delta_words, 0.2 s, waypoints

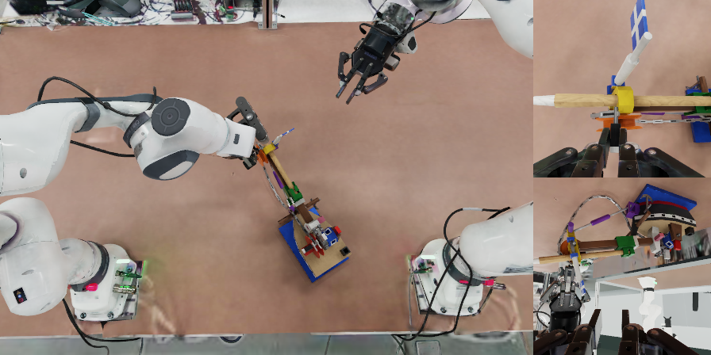R 190 668 459, -55 40 -74, 81 2 -59, 22. L -46 784 361, 36 90 24, 49 4 -87, 10. Camera 1042, -1 94 34, 100 1 0

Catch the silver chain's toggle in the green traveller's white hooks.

R up 1 tipaway 0 close 1 L right 3 down 20 near 25 tipnear 2 cw 1 tipleft 1 close 10
